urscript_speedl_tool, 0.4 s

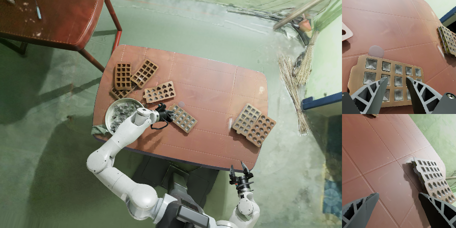R 411 1215 -140, -3 57 82, 69 -58 43, 63. L 15 1213 184, 71 68 20, 66 -53 -54, 29. Camera 1318, 0 99 15, 100 0 0

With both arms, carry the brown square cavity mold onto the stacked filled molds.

speedl(in_tool([0.190, -0.027, 0.155, 0.06, 0.10, -1.09]), a=5) # right
rq_move(99) # right
speedl(in_tool([-0.008, -0.161, -0.027, -0.43, 0.12, -0.34]), a=5) # left
rq_move(168) # left
